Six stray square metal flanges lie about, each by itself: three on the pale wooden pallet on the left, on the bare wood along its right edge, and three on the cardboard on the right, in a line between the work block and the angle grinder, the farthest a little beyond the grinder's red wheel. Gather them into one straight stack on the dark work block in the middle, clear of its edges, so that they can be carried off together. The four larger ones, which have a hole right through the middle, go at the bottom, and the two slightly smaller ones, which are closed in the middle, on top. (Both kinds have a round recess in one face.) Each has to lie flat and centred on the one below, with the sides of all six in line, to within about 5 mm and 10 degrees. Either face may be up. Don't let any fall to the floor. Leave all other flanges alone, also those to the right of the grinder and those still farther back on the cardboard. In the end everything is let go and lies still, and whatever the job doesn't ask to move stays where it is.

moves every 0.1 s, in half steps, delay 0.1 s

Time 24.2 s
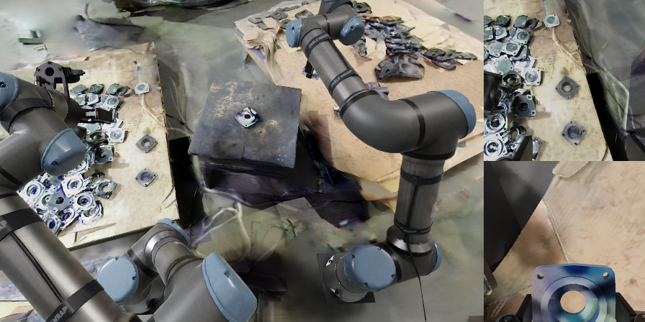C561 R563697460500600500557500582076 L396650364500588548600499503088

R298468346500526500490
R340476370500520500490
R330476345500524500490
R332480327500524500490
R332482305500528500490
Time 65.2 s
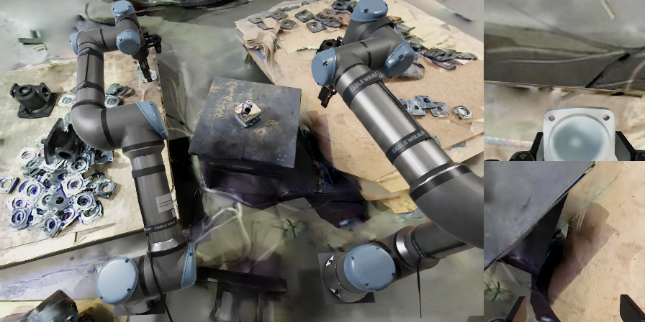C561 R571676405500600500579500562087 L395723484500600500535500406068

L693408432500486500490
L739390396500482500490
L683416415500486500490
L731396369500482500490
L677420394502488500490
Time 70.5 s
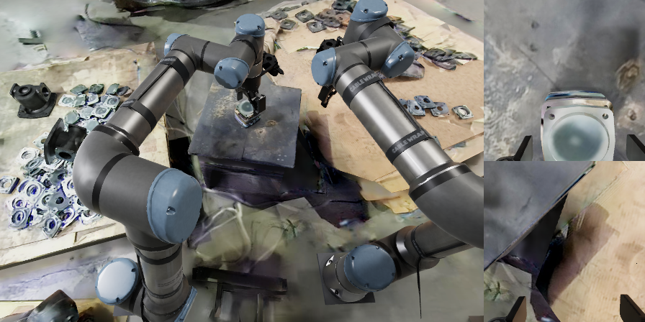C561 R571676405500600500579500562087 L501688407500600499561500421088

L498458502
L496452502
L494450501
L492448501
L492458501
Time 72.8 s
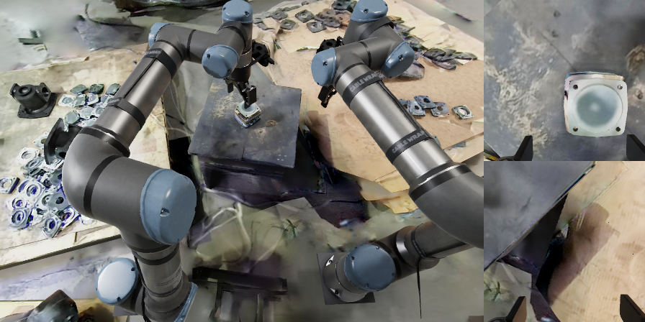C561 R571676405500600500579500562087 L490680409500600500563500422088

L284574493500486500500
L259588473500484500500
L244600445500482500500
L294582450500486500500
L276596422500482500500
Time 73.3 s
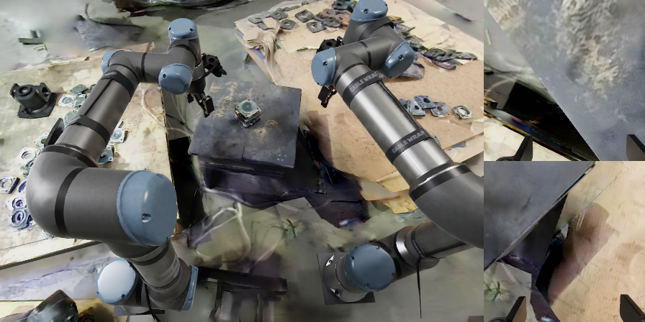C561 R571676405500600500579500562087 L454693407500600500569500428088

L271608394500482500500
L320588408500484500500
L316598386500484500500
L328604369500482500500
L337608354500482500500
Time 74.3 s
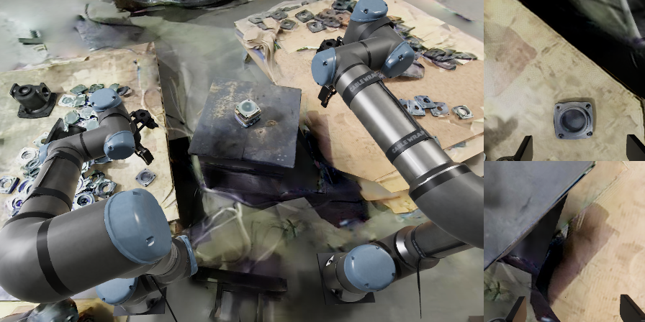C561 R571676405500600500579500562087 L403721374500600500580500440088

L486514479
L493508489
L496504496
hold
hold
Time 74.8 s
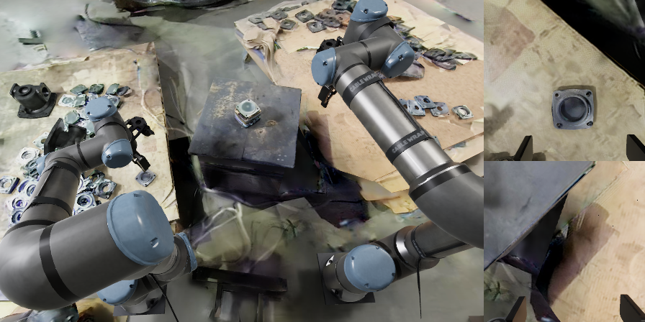C561 R571676405500600500579500562087 L400724370500600500581500441088

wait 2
L500510500
L498520500
L498530500
L498538498
L498542498
L498542498
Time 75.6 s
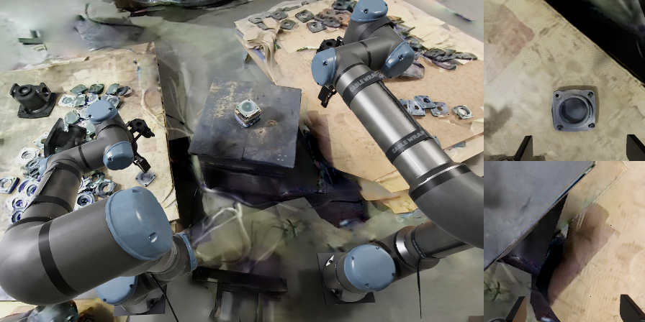C561 R571676405500600500579500562087 L400727370500600500581500441088

L498544500
L498544500
L498544500500498500500
L500544500
L500544500
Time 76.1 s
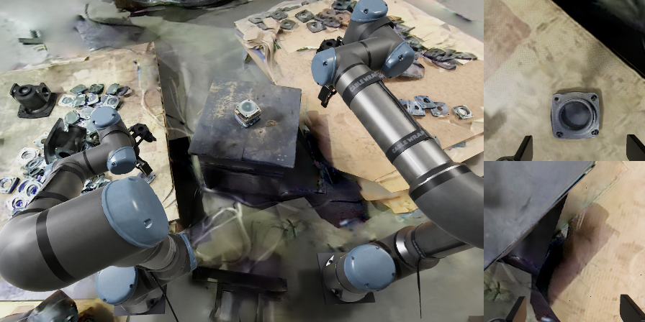C561 R571676405500600500579500562087 L400734370500600500581500441088

L500544500
L500544500
L500546498
L500546498
L500546498
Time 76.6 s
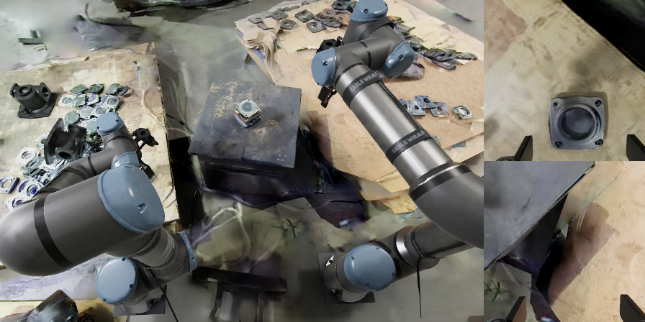C561 R571676405500600500579500562087 L399740370500600500581500442088

L500544500
L500544500
L500534500
L500530500
L500528500
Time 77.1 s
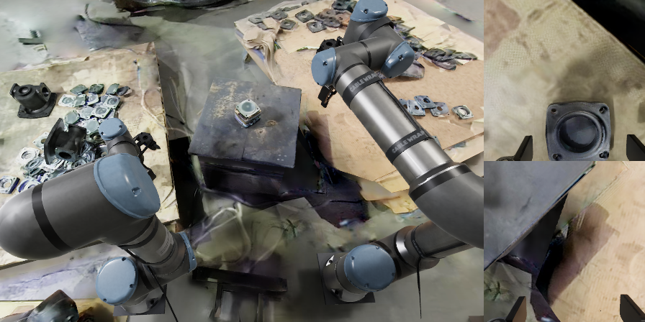C561 R571676405500600500579500562087 L399746370500600500581500442088

L500526500
L500522500
L500518500
L500512500
L500508500
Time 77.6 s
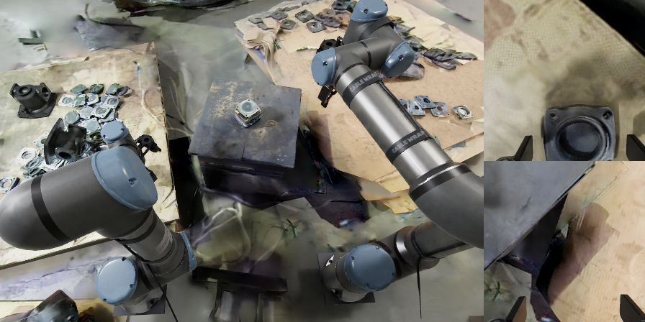C561 R571676405500600500579500562087 L399750370500600500581500442088

L500506500
hold
hold
L500500500500498500465
L500498500500498500465
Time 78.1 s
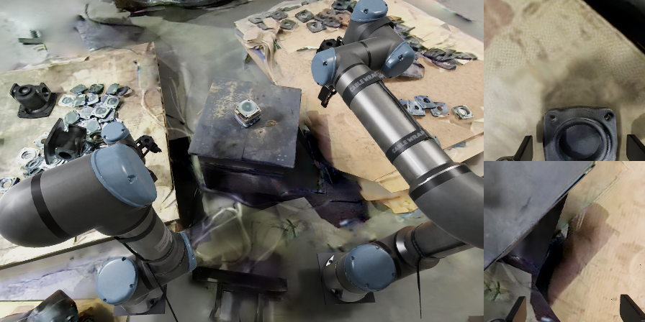C561 R571676405500600500579500562087 L399751370500600500581500442088

L500498500500498500465
L500496500
L500490500500500500472
L500484500500500500485
L500474500500500500484
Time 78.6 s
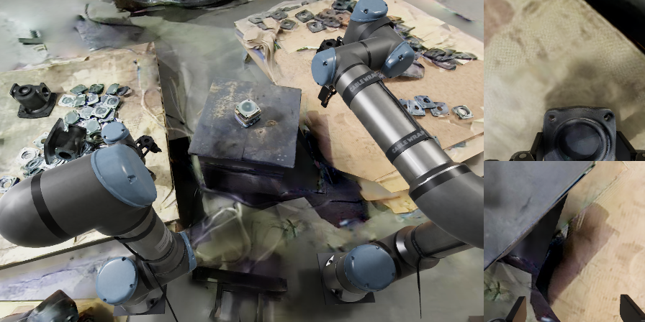C561 R571676405500600500579500562087 L400751370500600500582500442068

L500464502500500500484
L500458502
L500454504
L500464504
L500474504
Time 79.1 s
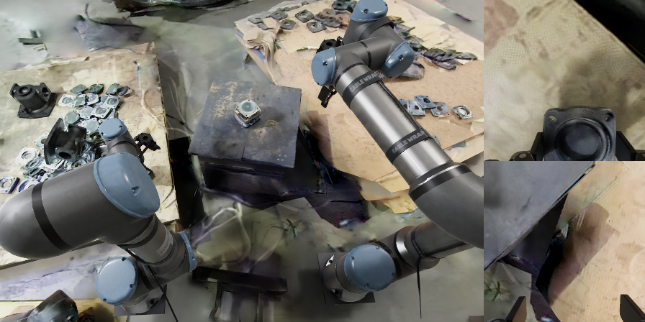C561 R571676405500600500579500562087 L400746370500600499582499443068

L500484502
L500490502
L500494502
hold
hold
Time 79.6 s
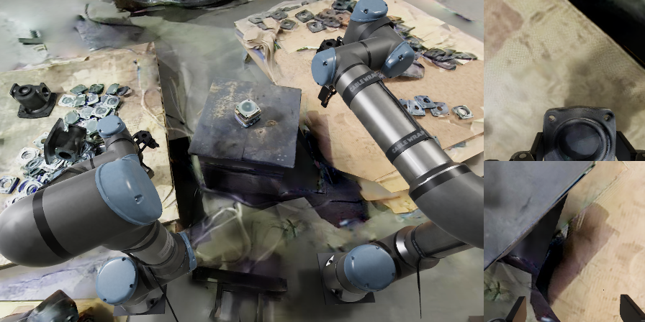C561 R571676405500600500579500562087 L400743370500600500582500443068

hold
hold
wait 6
L507492507500502500490
L528460527500508500490
L561416554500518500490
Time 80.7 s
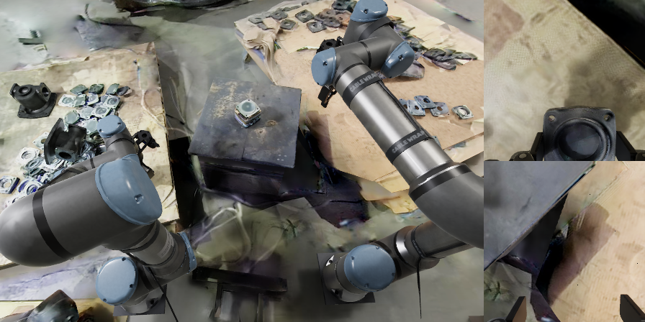C561 R571676405500600500579500562087 L400743370500600500582500442068

L603360578502526500490
L644312586502534500490
L624338566502530500490
L646316552500532500490
L656310533500532500490
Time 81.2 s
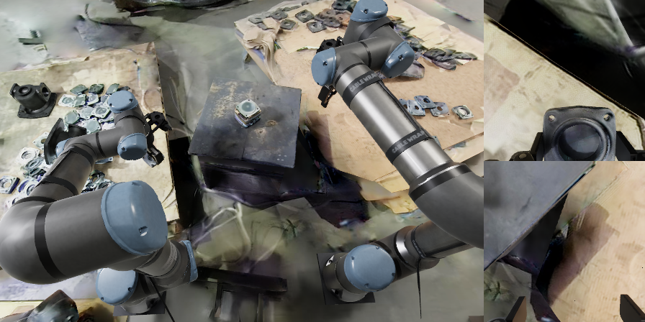C561 R571676405500600500579500562087 L414725380500600500573500432068

L657308517500530500490
L634336505502526500490
L595382497502518500490
L559426496502512500490
L530458497
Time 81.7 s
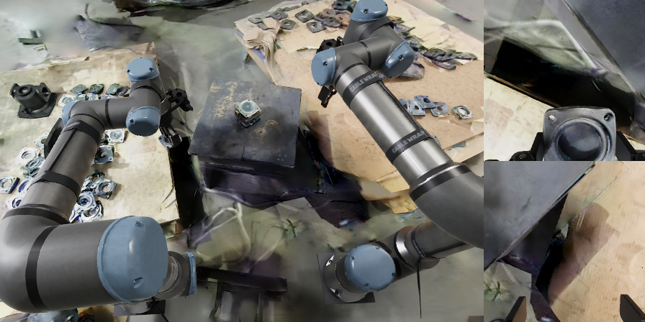C561 R571676405500600500579500562087 L434701383500600499563499422068

L514478499
L508486501
L504490500
L502494502
L500496502
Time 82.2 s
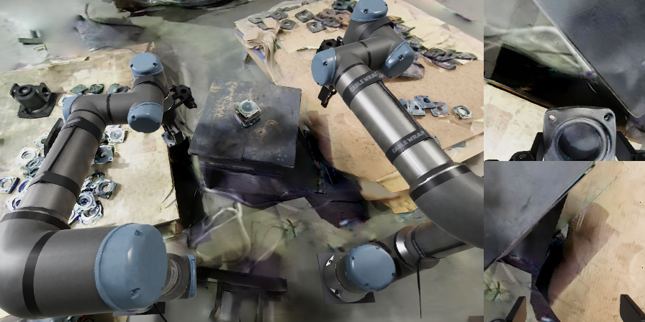C561 R571676405500600500579500562087 L437697383500600500561500421068

hold
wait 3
L511494509
L545476532
L597452561
L660430588
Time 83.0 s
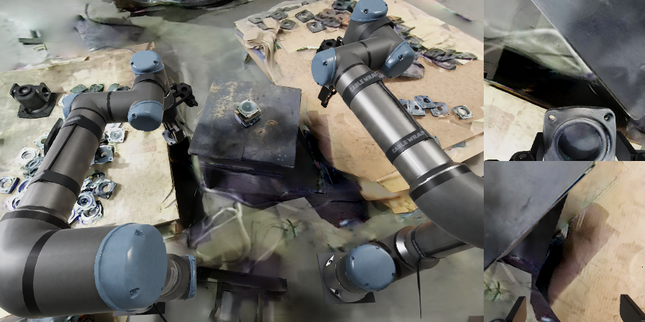C561 R571676405500600500579500562087 L439695384500600500561500421068

L719414601
L689430582
L718430573
L730436556
L733442542
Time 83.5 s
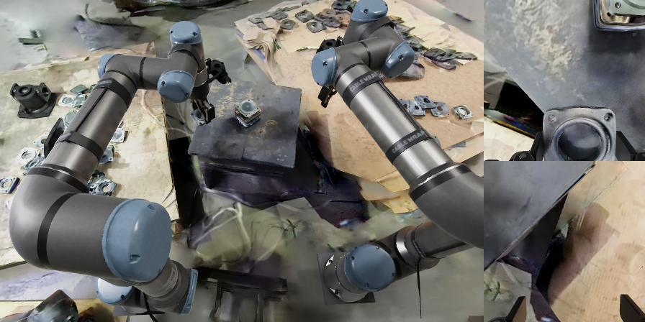C561 R571676405500600500579500562087 L466684397500600500561500421068

L700456527
L643472516
L588486506
L548494503
L522498500
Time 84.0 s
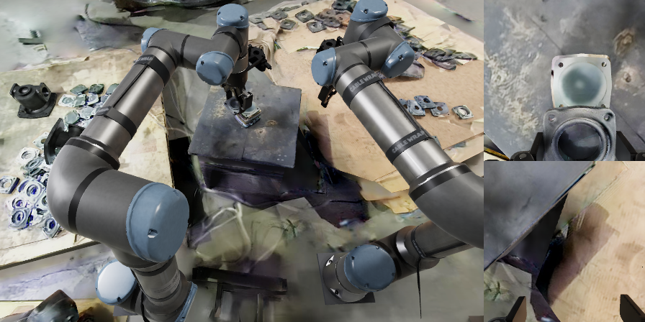C561 R571676405500600500579500562087 L492678402500600500561500421068

L510500499
L506502499
hold
hold
hold
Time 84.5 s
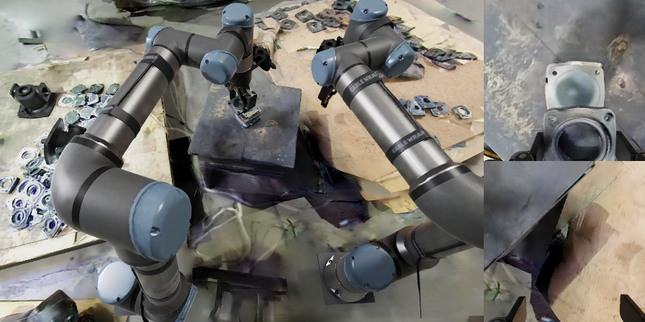C561 R571676405500600500579500562087 L494677402500600500561500421068

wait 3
L505502507
L515502513
L524506520
L530506525
L534510527
L534514527
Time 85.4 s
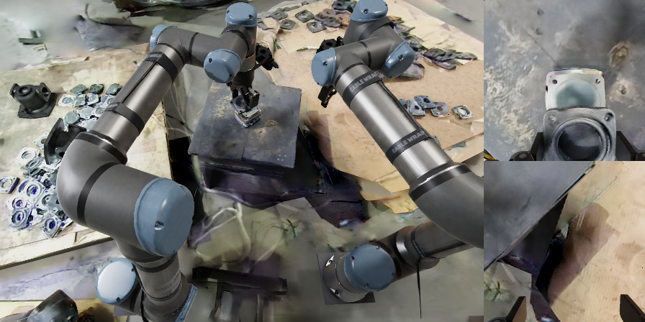C561 R571676405500600500579500562087 L496678404500600500561500421068

L530520523
L526526521
L519530514
L513530509
L507526507
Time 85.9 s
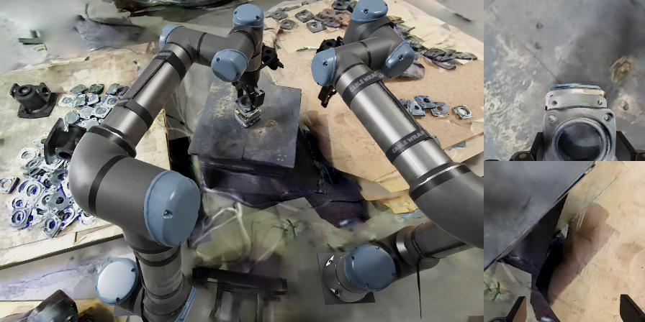C561 R571676405500600500579500562087 L500681407500600500561500421068

L504524502
L502520500
L500514500
L500510500
L500506500
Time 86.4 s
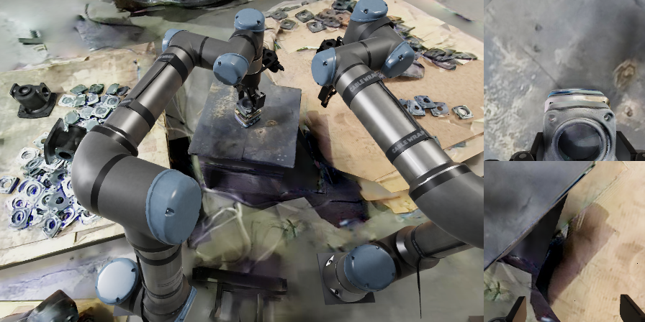C561 R571676405500600500579500562087 L501684408500600500561500421068

L500504500
hold
L500502500500500500519
L500500500500500500519
L500498500500500500519
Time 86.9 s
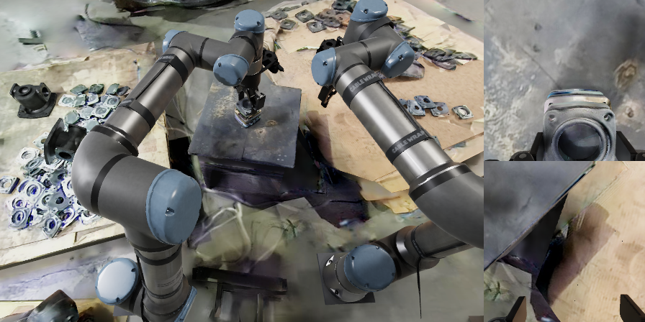C561 R571676405500600500579500562087 L501685408500600500561500421068

L500496500500500500519
L500492500500500500519
L500486500
L500474500
L500466500
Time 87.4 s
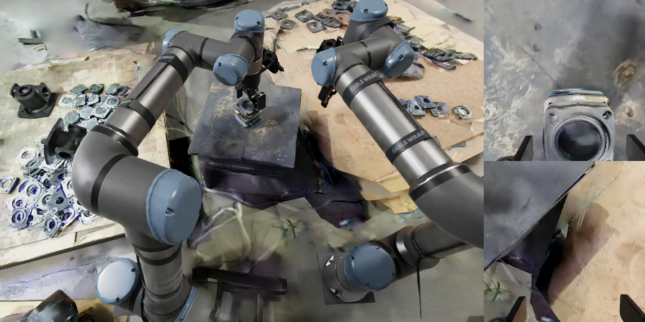C561 R571676405500600500579500562087 L501685407500600500561500421087

L498460498
L496456498
L494454495
L492452495
L491452493
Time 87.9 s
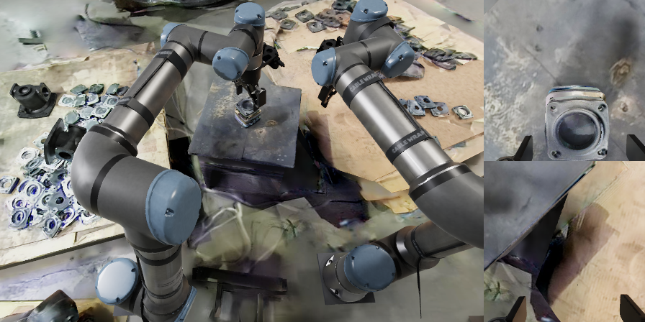C561 R571676405500600500579500562087 L501680407500600500561500421088

L489452493
L487452491
L487452491
L485454489
L483454488
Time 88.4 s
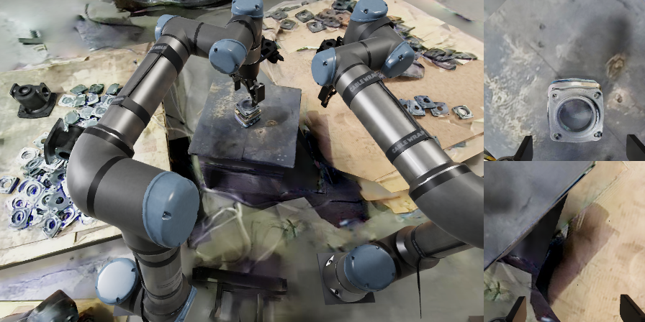C561 R571676405500600500579500562087 L499674406500600500561500421088

L481454486
L481456486
L485464489
L489474493
L494482495
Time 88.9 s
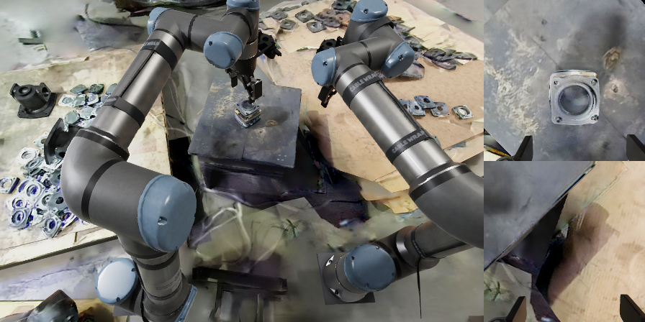C561 R571676405500600500579500562087 L497668404500600500561500421088

L496488498
L498492498
L498494500
L500496500
hold
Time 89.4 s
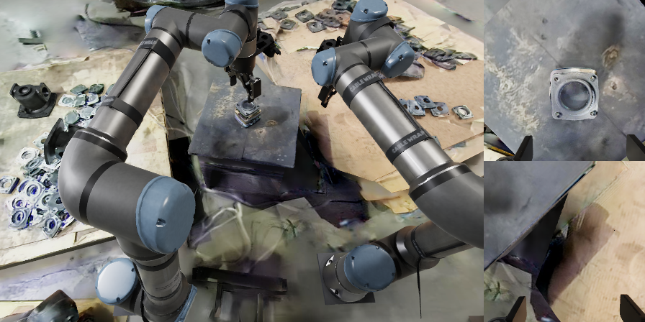C561 R571676405500600500579500562087 L496666404500600500561500421088

hold
hold
hold
hold
hold
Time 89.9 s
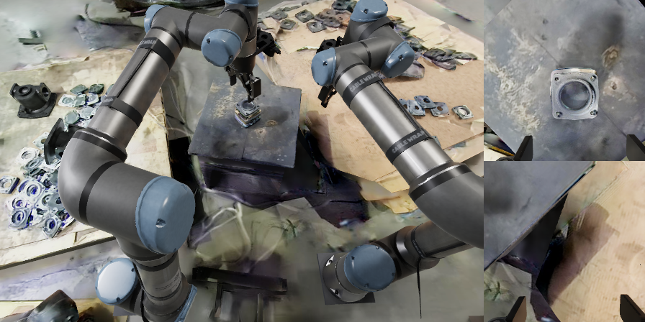C561 R571676405500600500579500562087 L496666404500600500561500421088

hold
hold
hold
hold
hold
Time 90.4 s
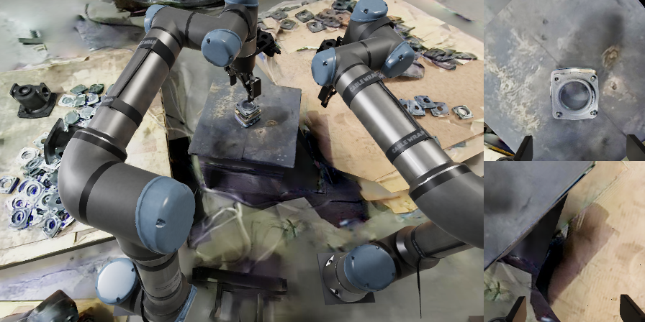C561 R571676405500600500579500562087 L496666404500600500561500421088

hold
hold
hold
hold
